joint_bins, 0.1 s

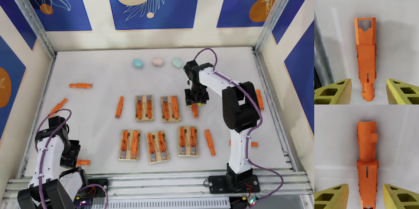R joints 19 118 88 -60 1 17, 367 -184 33, 0 -1 -100, 5 -100 1, 36. L joints 18 55 30 -65 -2 -67, 112 349 41, 0 5 -100, 100 -8 -1, 35. Camera -178 -4 954, 51 0 -86, -3 -100 -2

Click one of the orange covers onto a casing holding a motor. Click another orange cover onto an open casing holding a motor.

128 128 128 128 128 128 98 127 128 128 128 127 127 98
